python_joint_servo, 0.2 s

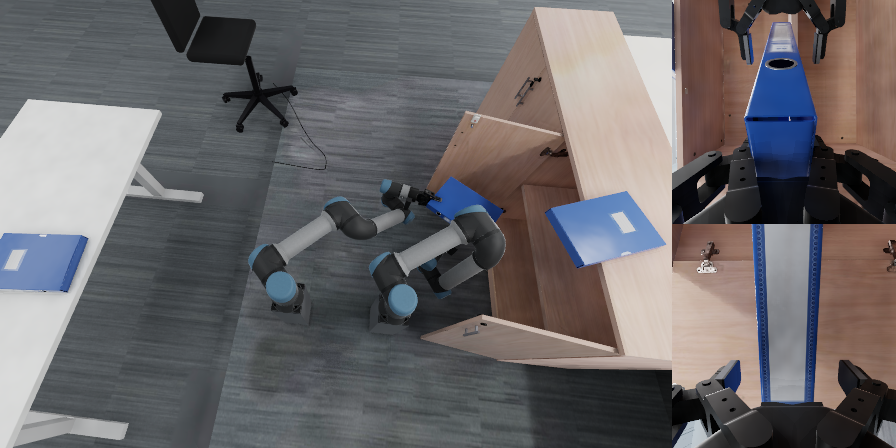R joints -240 -21 131 -289 -62 90, 460 -541 434, 85 -52 0, 0 0 -100, 85. L joints -226 1 30 -212 -146 90, 563 -449 435, -22 -97 0, 0 0 -100, 36. Camera -269 -6 1855, 41 4 -91, 11 -99 0
right.servo_j([-4.183, -0.373, 2.279, -5.047, -1.084, 1.571])
right.gripper.move(0.085)
left.servo_j([-3.951, 0.023, 0.531, -3.694, -2.556, 1.571])
left.gripper.move(0.036)

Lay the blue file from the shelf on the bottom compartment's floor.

right.servo_j([-4.153, -0.376, 2.280, -5.046, -1.138, 1.571])
left.gripper.move(0.000)
